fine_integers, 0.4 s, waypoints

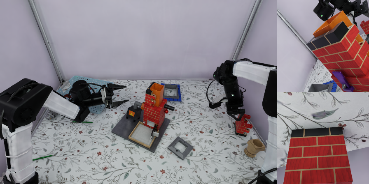R 352 -441 113, -14 -45 -88, 94 -35 3, 91. L 366 89 208, 19 -98 7, -76 -20 -62, 61. Camera -184 17 678, 77 1 -64, 1 -100 -1
35203,-44117,11262,22940,15803,-5500,9094,36600,8851,20845,9618,-15803,18691,6137

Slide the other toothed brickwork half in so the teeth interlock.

34285,-44658,10917,22689,15975,-6176,9154,36582,8848,20867,9621,-15796,18689,6226
